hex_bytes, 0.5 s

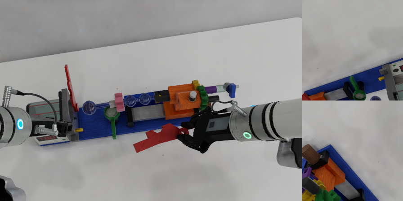R 70 637 255, -59 78 22, -35 1 -94, 22. L -174 577 246, 18 89 41, -96 8 26, 29. Camera 785, 0 89 46, 100 0 0

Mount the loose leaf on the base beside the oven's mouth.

98D68454C6F143E6F1FFF81D5E27D89514CAABB811
